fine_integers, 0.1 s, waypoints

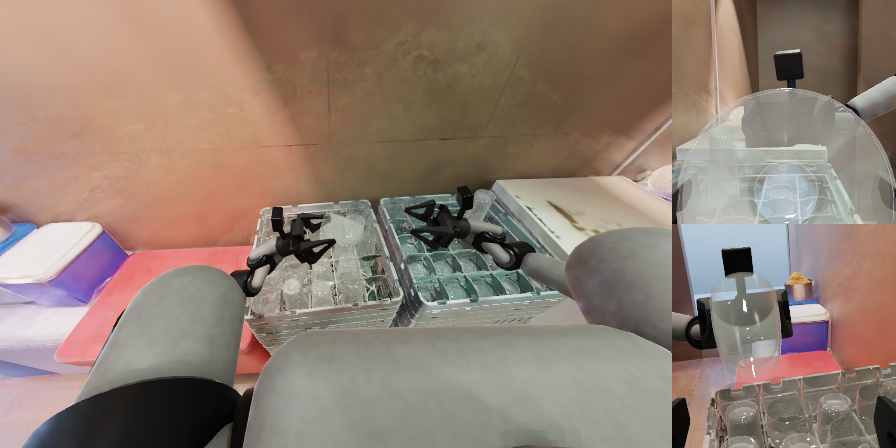R 443 -138 1032, 10 99 14, 99 -9 -6, 80. L 418 71 1030, 9 -93 36, -100 -10 -1, 74. Base. Camera 64 61 1410, 70 -1 -71, -2 -100 0
44322,-13810,103188,-11957,-10177,-12989,8034,41829,7120,102952,9894,-9081,14437,7449,0,0,0

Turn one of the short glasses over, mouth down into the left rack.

43340,-7711,102454,-9561,-9487,-12938,8076,41519,7044,104225,8375,-7639,15105,3349,-2,0,13
